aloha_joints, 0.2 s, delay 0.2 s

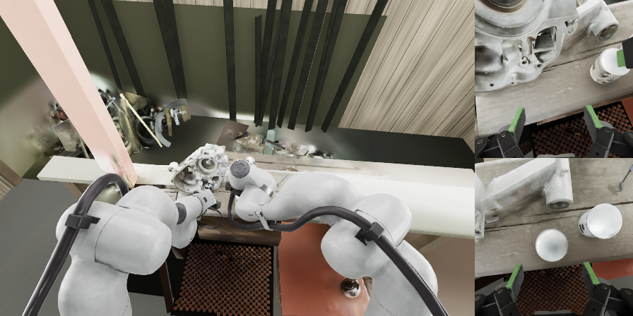R joints 34 24 1 -113 -27 147 68, 567 10 139, 33 -6 -94, -17 -99 0, 85. L joints -24 15 6 -152 4 208 -2, 540 167 120, 62 -21 -76, -32 -95 0, 85. Camera -44 59 1086, 66 -2 -75, -2 -100 2
[-0.413, 0.270, 0.109, -2.650, 0.075, 3.637, -0.033, 0.94, 0.591, 0.411, 0.021, -1.966, -0.476, 2.572, 1.194, 0.93]

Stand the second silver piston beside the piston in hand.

done
